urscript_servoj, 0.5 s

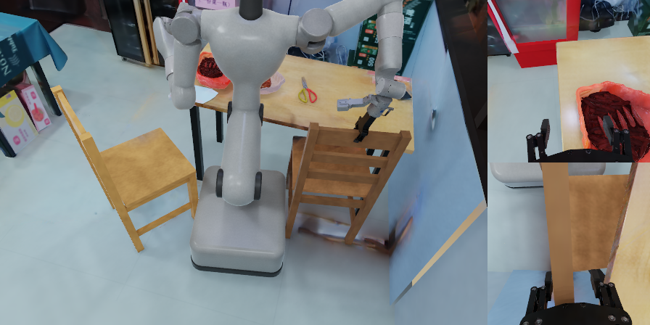R joints 122 58 97 -118 -5 -11 -59, -89 -460 120, 12 19 -98, 99 0 12, 49. L joints 2 10 -25 -115 23 53 -59, 457 333 173, 77 -21 -60, -24 -97 3, 71. Camera -1170 -72 1073, 67 4 -74, 10 -99 3
servoj([2.1322, 1.0161, 1.7009, -2.0521, -0.0911, -0.1929, -1.0319]) # right
rq_move(76) # right
servoj([0.0402, 0.1700, -0.4378, -2.0022, 0.4012, 0.9319, -1.0323]) # left
rq_move(0) # left

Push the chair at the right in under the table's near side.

servoj([2.1620, 0.9517, 1.7476, -2.0792, -0.0552, -0.2319, -1.0116]) # right
rq_move(92) # right
